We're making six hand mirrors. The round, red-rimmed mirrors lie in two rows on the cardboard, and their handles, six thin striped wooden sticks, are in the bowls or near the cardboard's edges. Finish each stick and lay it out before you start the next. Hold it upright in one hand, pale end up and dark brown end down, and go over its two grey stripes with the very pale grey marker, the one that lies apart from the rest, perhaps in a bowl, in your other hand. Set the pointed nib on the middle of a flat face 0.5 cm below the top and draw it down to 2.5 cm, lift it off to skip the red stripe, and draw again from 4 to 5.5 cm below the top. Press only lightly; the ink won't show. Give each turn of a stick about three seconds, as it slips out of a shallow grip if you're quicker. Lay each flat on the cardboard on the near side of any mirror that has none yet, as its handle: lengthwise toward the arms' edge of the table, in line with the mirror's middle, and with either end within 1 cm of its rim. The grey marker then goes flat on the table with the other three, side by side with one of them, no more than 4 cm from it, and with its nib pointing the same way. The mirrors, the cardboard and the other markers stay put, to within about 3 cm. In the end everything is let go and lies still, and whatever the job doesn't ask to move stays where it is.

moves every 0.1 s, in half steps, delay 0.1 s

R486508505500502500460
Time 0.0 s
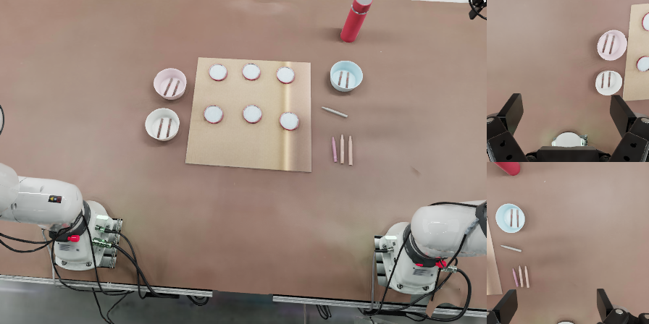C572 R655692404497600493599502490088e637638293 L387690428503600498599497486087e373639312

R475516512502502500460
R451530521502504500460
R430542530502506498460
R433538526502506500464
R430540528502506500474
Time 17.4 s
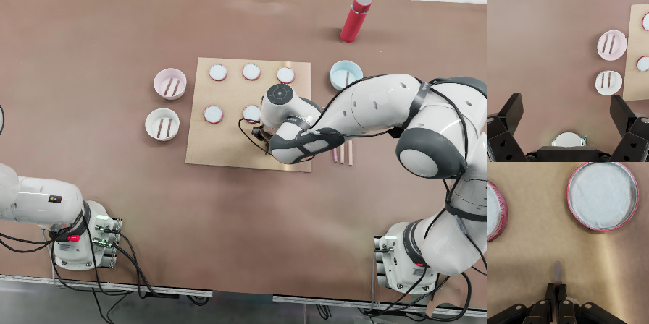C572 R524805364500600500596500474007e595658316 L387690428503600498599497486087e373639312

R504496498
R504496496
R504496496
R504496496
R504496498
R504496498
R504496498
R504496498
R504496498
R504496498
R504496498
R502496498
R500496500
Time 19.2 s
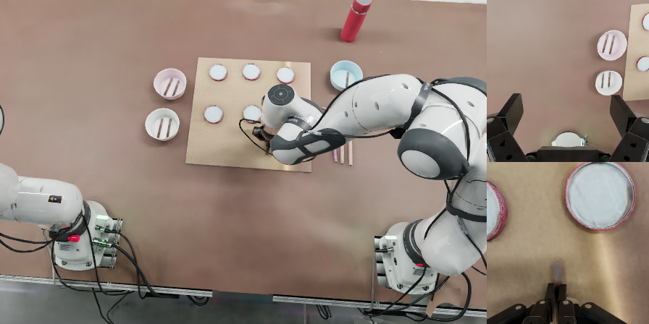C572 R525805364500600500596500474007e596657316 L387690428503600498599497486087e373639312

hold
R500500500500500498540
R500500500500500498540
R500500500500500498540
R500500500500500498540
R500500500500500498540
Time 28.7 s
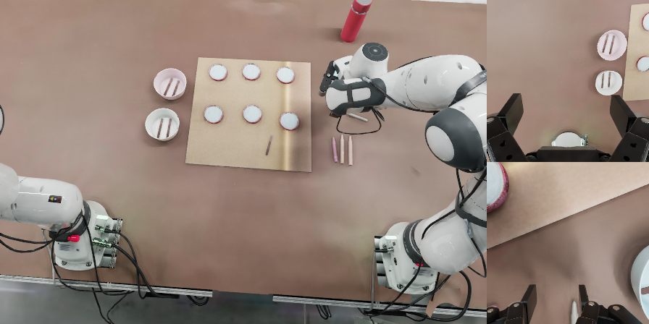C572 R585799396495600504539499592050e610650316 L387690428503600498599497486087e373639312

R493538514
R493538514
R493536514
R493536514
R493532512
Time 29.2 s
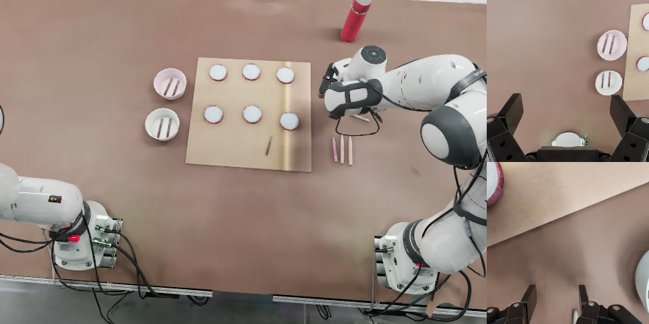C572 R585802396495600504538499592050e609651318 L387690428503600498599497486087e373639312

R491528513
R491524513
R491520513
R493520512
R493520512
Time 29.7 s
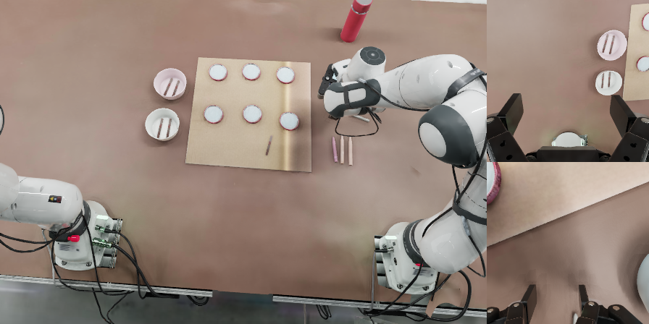C572 R585803396495600504539499592050e609652319 L387690428503600498599497486087e373639312

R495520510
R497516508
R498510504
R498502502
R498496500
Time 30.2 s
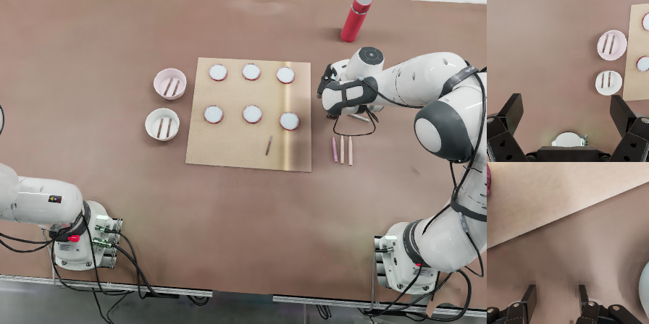C572 R584806398494600503539500592050e608654322 L387690428503600498599497486087e373639312

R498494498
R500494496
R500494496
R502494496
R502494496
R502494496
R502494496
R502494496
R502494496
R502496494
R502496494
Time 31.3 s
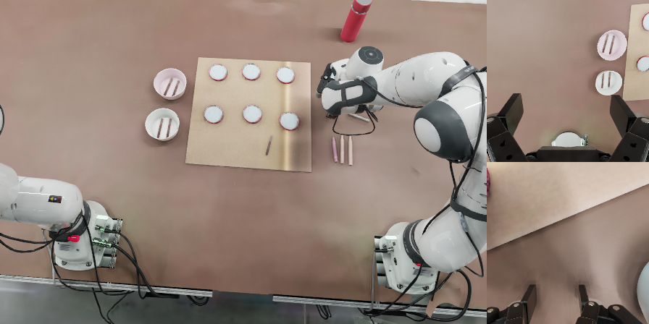C572 R584806399494600503539499592050e608655322 L387690428503600498599497486087e373639312

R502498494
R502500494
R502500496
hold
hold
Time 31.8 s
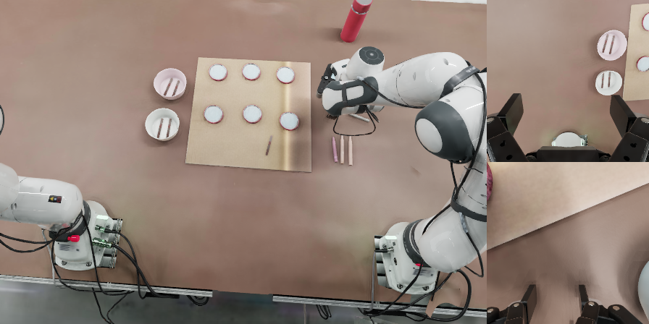C572 R584806398494600503539500592050e609654321 L387690428503600498599497486087e373639312

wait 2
R500488500
R500476500
R502448500
R504422498
R530402492
R555390485
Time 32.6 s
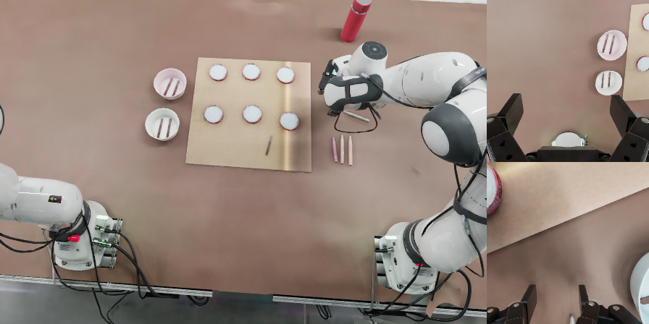C572 R584799399493600503539500592050e611651318 L387690428503600498599497486087e373639312

R575418477
R577448475
R567476476
R555494483
R548502491
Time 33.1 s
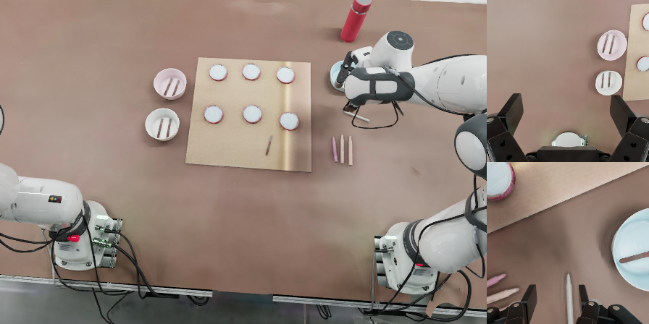C572 R594786395492600503540501592050e619643307 L387690428503600498599497486087e373639312

R542502499
R538500504
R534496506
R529496508
R529494508
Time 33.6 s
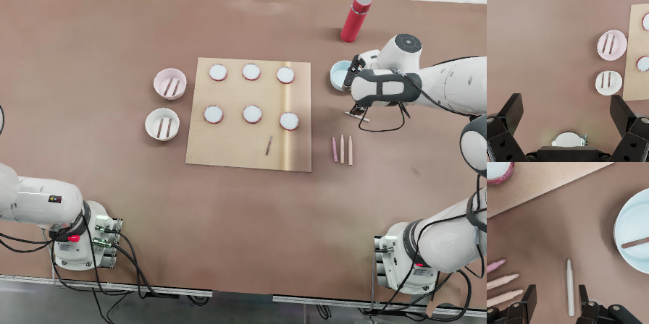C572 R599787393492600501540502592050e621643306 L387690428503600498599497486087e373639312

R531494508
R531494508
R527496508
R521496509
R517496511
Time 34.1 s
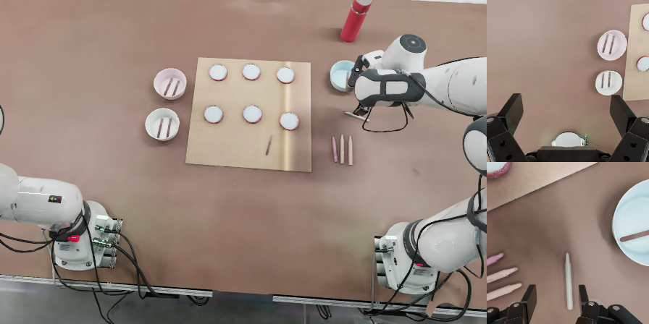C572 R602787392492600501540502592050e622642306 L387690428503600498599497486087e373639312

R515496511
R515496513
R511496511
R506496508
R502498504
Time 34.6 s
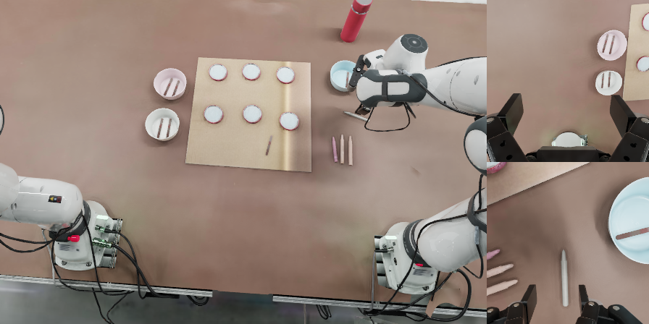C572 R604786393493600503539500592050e623642306 L387690428503600498599497486087e373639312

hold
hold
hold
hold
R498518498
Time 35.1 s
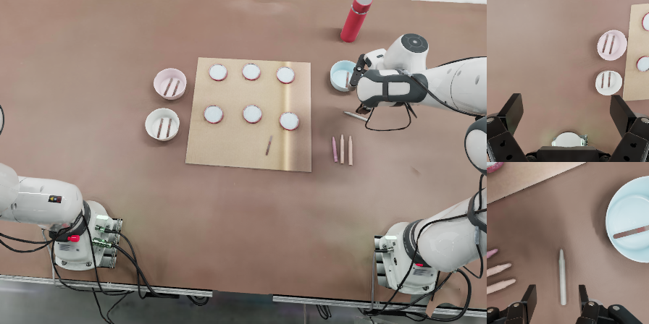C572 R604786394494600503539500592050e623642306 L387690428503600498599497486087e373639312

R498534498
R498550500
R496562502
R494572506
R495576508
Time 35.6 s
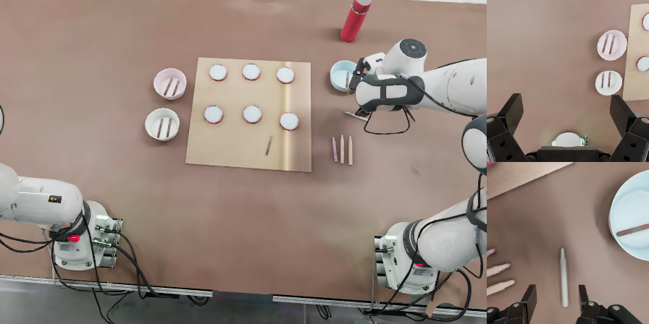C572 R604790392494600504540499592050e622643307 L387690428503600498599497486087e373639312

R497564510
R497558512
R497550514
R495544516
R493540516
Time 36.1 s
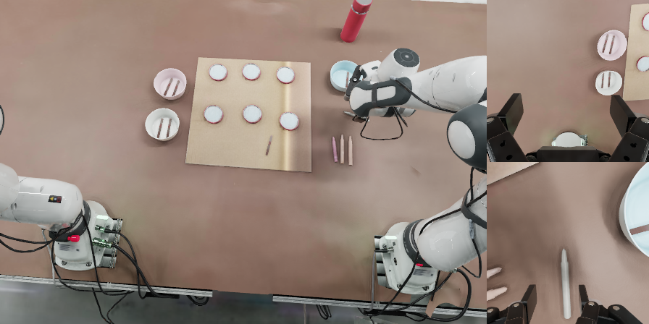C572 R605798391495600504540499592050e618646313 L387690428503600498599497486087e373639312

R493538516
R493540516
R493538516
R495538516
R495536516
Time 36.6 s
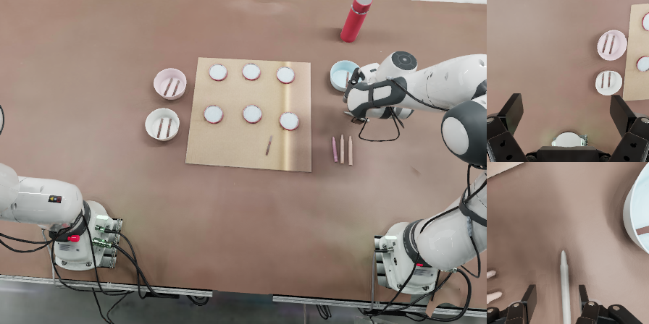C572 R605802392495600504540499592050e617648315 L387690428503600498599497486087e373639312

R495532516
R495526514
R493524514
R493522514
R493522514
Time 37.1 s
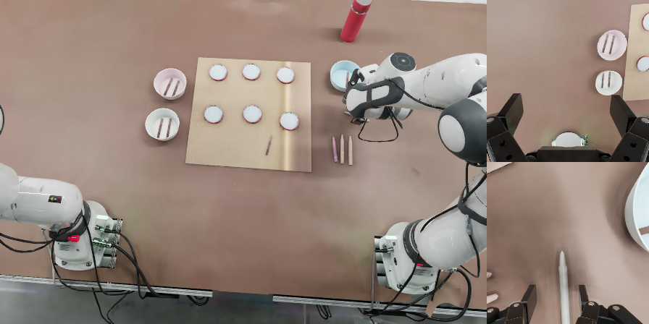C572 R605803392495600504540499592050e616649317 L387690428503600498599497486087e373639312

R497520512
R499516508
R500510506
R498502502
R498496500
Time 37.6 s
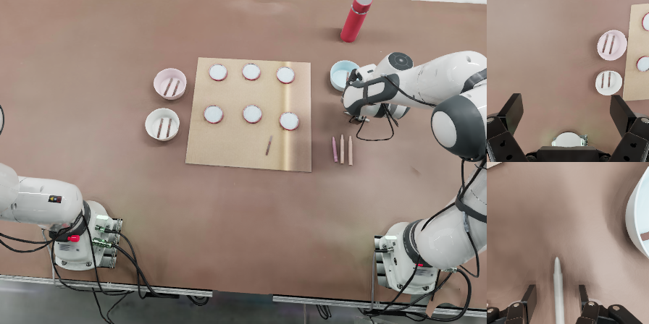C572 R604807394494600503539500592050e615651320 L387690428503600498599497486087e373639312

R498492498
R500492496
R500492496
R500494496
R500494496
R500494496
R500494496
R500494496
R500494494
R502496494
R501498492
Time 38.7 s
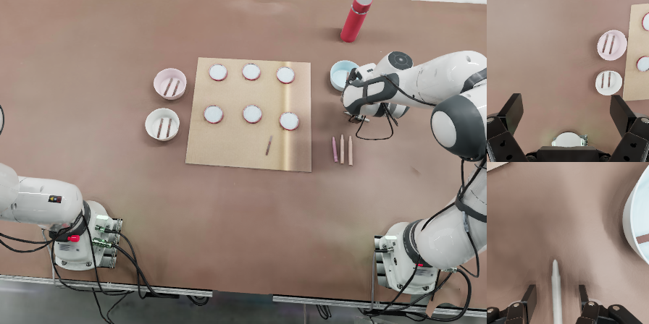C572 R604806394494600503539499592050e615651320 L387690428503600498599497486087e373639312

R502500494
R502500496
hold
hold
hold
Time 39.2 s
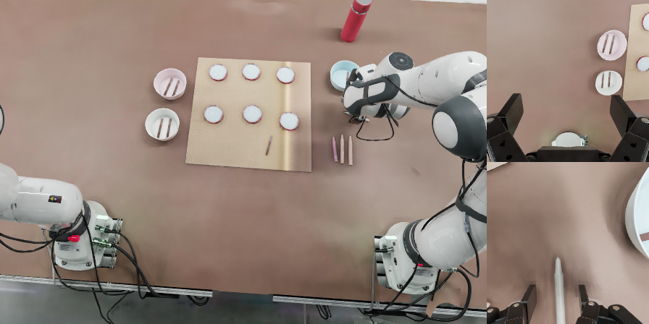C572 R604806393494600503539500592050e615651320 L387690428503600498599497486087e373639312

hold
R500500500500498500460 L512508493500500500460
R500502500500498500460 L525516488500502500460
R500502500500498500460 L547532477500502500460
R500502500500500500467 L566544468502502500460
R500502500500500500482 L560542468504500500473
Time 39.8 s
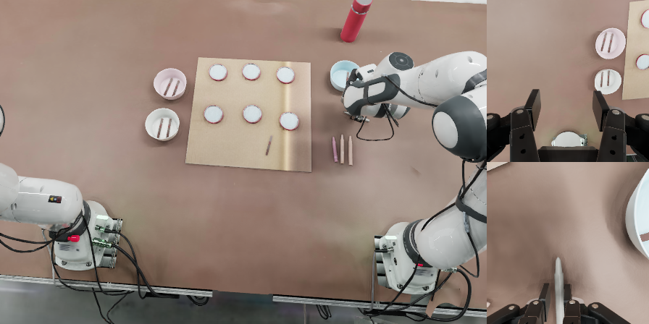C572 R604806393494600503539500592014e615651320 L390692427503600497599497485050e373639312

R500502500500500500491 L562542460504498500485
R500502500500500500491 L561542454
R500502500500500500491 L567546452504498498500
L554538459
L558540458
